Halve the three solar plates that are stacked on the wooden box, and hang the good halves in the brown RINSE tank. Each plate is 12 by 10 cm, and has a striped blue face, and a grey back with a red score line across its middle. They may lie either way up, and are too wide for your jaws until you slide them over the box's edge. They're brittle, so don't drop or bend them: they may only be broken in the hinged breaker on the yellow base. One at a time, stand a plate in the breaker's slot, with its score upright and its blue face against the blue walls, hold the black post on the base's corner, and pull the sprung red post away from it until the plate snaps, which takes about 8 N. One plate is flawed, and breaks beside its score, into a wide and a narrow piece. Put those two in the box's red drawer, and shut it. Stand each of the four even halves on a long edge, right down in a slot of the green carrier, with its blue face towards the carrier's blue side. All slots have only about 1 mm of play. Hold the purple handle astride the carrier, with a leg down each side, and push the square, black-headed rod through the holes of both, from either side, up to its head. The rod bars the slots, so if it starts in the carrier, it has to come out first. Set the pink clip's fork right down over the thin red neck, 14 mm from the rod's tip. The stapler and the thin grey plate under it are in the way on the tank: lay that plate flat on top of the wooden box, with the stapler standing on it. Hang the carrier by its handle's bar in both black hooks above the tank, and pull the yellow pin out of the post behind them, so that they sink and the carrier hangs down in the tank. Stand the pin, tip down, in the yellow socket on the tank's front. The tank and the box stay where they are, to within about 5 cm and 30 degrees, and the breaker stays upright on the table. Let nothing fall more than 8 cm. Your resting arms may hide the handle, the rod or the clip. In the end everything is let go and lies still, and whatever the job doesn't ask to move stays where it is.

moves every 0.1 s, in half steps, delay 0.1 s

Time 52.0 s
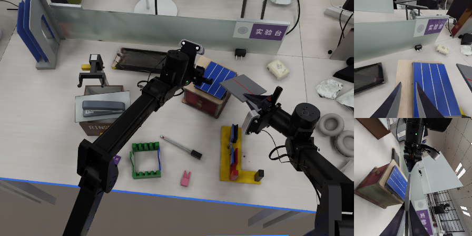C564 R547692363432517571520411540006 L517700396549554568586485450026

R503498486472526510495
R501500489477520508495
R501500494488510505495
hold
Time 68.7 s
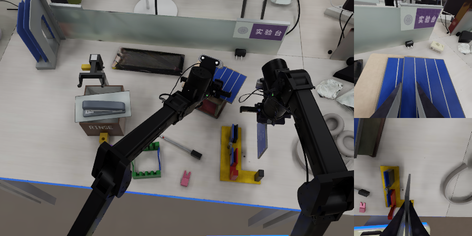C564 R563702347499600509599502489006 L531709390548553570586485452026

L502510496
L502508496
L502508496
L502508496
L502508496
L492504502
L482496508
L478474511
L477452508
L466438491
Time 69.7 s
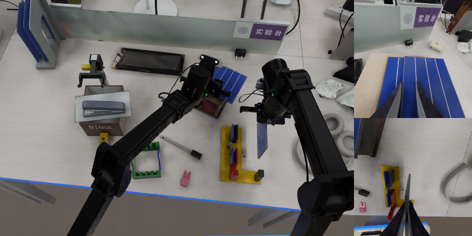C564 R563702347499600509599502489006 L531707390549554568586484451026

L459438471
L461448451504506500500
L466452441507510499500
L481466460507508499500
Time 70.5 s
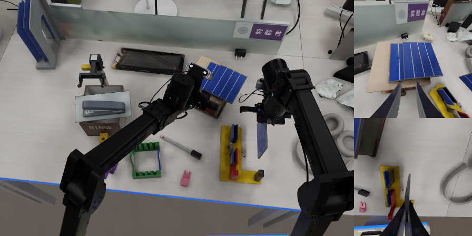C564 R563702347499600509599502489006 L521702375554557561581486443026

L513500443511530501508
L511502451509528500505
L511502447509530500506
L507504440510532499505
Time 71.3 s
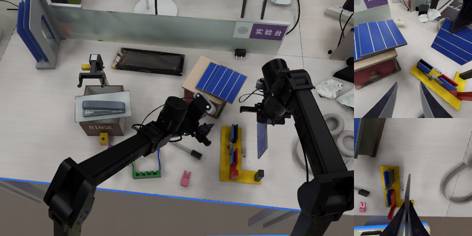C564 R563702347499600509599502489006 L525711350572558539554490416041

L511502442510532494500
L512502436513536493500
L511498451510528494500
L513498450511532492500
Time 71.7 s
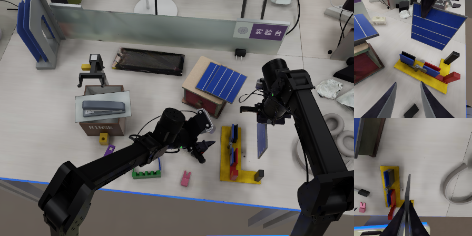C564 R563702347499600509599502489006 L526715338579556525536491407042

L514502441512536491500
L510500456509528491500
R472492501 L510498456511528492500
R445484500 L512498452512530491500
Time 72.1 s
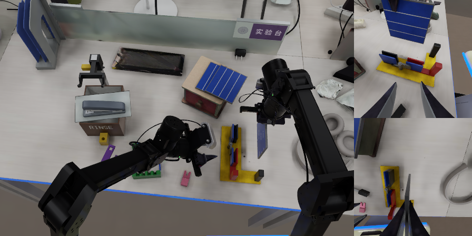C564 R562701347499600509599502489006 L528717328584553512518493402042

R441486500 L510502453508528493500
R451494498 L510500456509526491500
R462498498 L509502462508524493500
R469498499 L508504464507522495500
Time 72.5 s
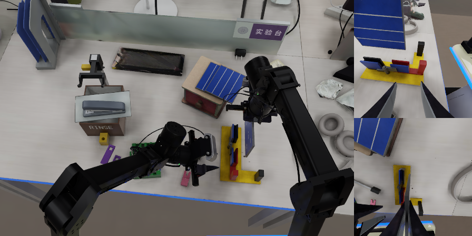C564 R552698348497599510599503491006 L530719320587549500502497400042

R473498499 L506504469506520494500
R479500500 L504504475505516496500
R490508501 L502500488502510496500
R497514501 L500496496502504496500
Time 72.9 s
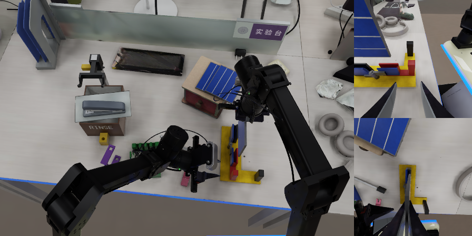C564 R547698348497599510599504490006 L531720315587548493492499400042

R499518502 L499496497
R496520503
R496518503 L500496500
R498512504 L500494500
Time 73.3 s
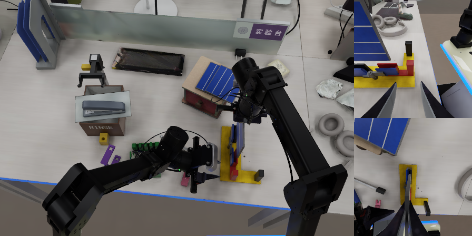C564 R546700347498600509599503490006 L531720314588548492492499400042

R501506503 L500494500
R502504501 L500496500
R502504501 L500496500
L500494500
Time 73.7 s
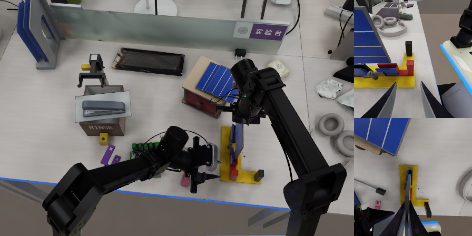C564 R545701347498600509599503489006 L531720314588548492492499400042

L500496500
L500496500
L500496500
L500496500
L500496500
L500496500
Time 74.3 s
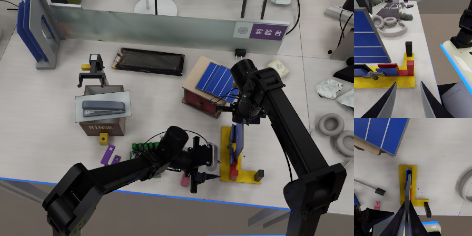C564 R546701348498600509599503489006 L531720314588547492491499400042

hold
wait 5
R496502498
R492504498
R495508497
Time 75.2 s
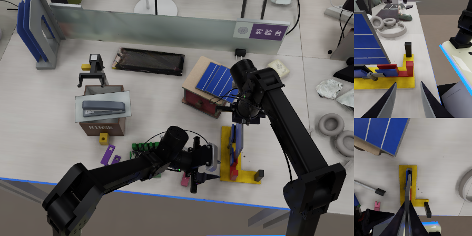C564 R545702348499600509599502489006 L531720314588547491491499400042

R499510497
R503506499
hold
hold
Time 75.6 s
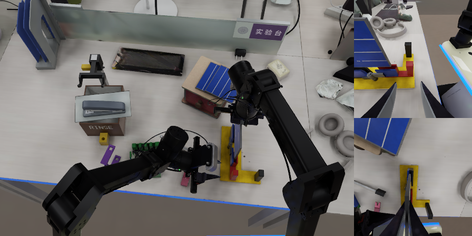C564 R545703348499600509599502489006 L531720314588547491491499400042

hold
R502510496
R502520496497500501495
R503524499
R499522502
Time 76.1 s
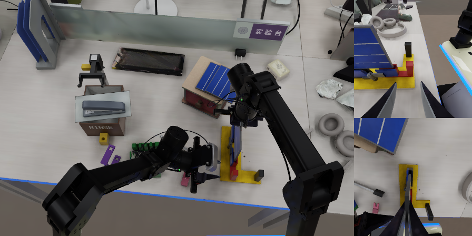C564 R545706347499600508599502489006 L531720314588547491491499400042

R499526502
R500524500
R500518500500498504495
R498512499
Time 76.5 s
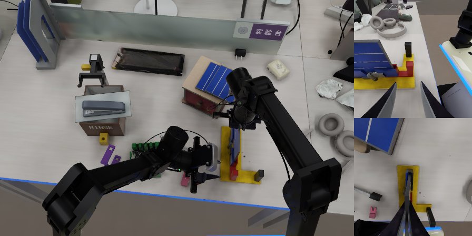C564 R545710347499600508599502489006 L531720314588547491491499400042

R498510499
R498512499
R498512499
R498510499
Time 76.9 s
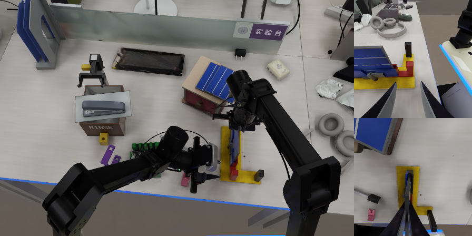C564 R545714347498600507599503489006 L531720314588547491491499400042

R498504499
hold
hold
hold
R498502499500500500529
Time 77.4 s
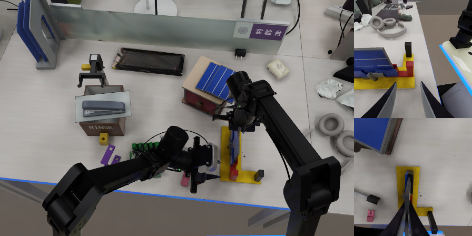C564 R545715347498600508599503489006 L531720314588547491491499400042

R498502499500500500529
R501500498500500500521
R501500498
hold
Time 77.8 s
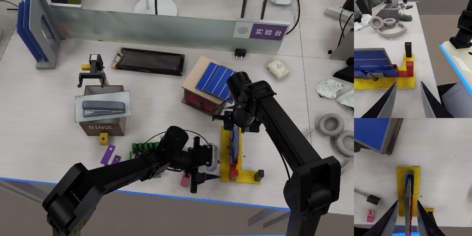C564 R545715347497600508599503490033 L531720314588547491491499400042

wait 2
R502450492502496501500
R506404485503492504500
R512414477511480508505
R521456470514470512505
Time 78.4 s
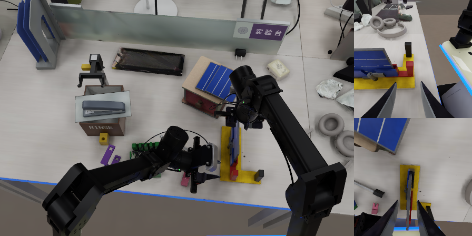C564 R545705346495599511600506494035 L531720314588547491491499400042

R521494470516464513500
R519506478519462515500
R515508481521462516500
R514508483523460517500
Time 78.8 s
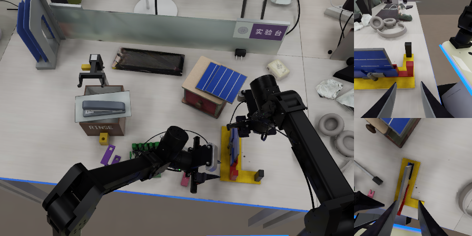C564 R550703339483597518598514515038 L531720314588547491491499400042

R515506481523460517500
R515506481523460517500
R513506480523460517500
R511506479523460517500
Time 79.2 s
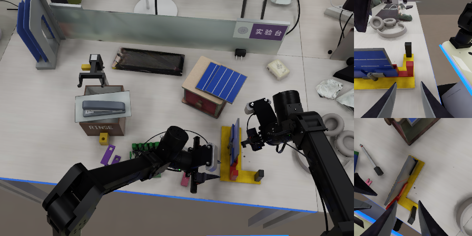C564 R553704335470593524591520535038 L531720314588547491491499400042

R512506477524460518500
R512506477524458518500
R512506477524458518500
R512506477523458517500
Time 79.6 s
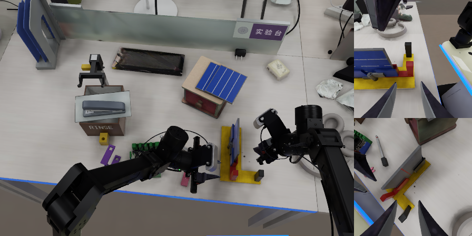C564 R558706328453584527576523560038 L531720314588547491491499400042

R512504474523458517500
R512506470522458519500
R511508467521458520500
R511508467521458520500
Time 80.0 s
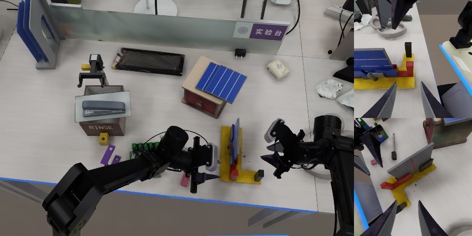C564 R562708323440576525557520579038 L531720314588547491491499400042

R509504466521458520500
R509504466523458521500
R510508469523460521500
R512514470523462521500
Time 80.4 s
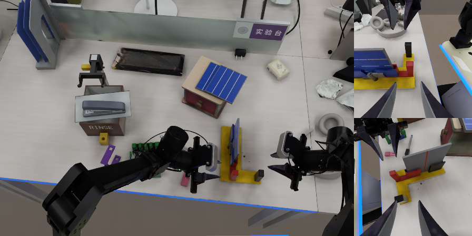C564 R566711317427566517534514593038 L531720314588547491491499400042

R504508480515474515500
R500508487512482511500
R500510491510488510500
R500514491506490510500
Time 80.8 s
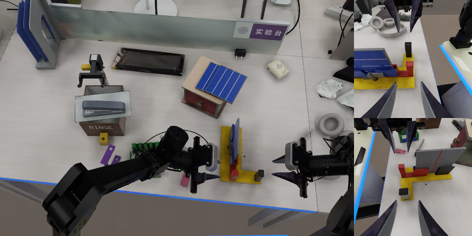C564 R569714313421560510517507598038 L531720314588547491491499400042

R500510491503492511500
R498508492501492510500
R498508492502494508500
R499508493502494508500
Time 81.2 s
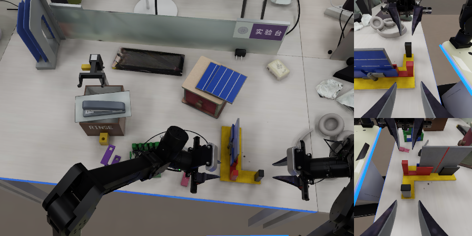C564 R570717312418557507512504599038 L531720314588547491491499400042

R500508491501494507500
R499504493499496506500
R497500494497498505500
R496498495
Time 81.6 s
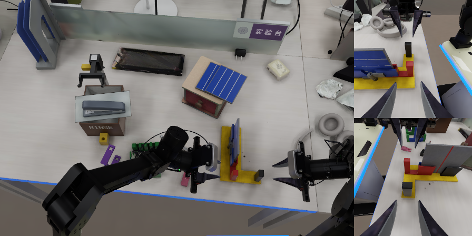C564 R570719311417555506508501600038 L531720314588547491491499400042

R496496495495500504500
R497496496495500504500
R496496495495500504500
R496496495495502504500
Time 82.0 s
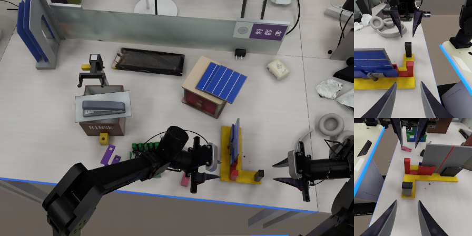C564 R570719311417555506507500600038 L531720314588547491491499400042

R496496495495502504500
R496496495495502504500
R497496496
R497496496
R496496495495502504500
R496496495495500504500
R496496495
R480504496495502504500 L520510497
R465512497494504506500 L540518494
R472508501497504505500 L534520496
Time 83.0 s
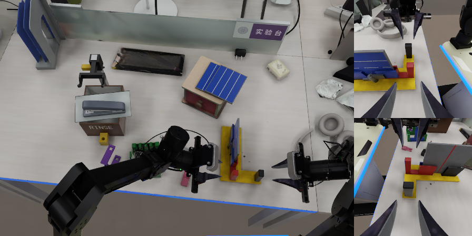C564 R569720310417555505507501600038 L534720314588546491490500401042

R477506505497504505500 L528520499
R477506504497504505500 L529518502
R476506503497504505500 L528520504
R482502504497504505500 L520516502
